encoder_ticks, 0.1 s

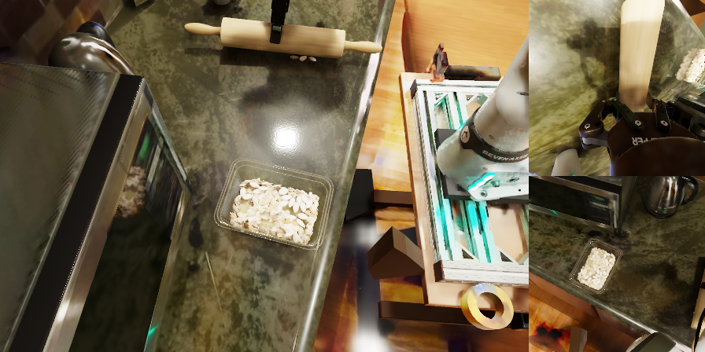R joints -18 9 -20 -127 35 117 -58, 441 -207 39, 10 48 -87, 2 87 49, 59. Camera 412 429 606, 5 -46 -89, -100 -8 -1
1846,2149,1826,598,2443,3382,1390,59

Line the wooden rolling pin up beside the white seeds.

1794,2257,1833,714,2520,3241,1328,19
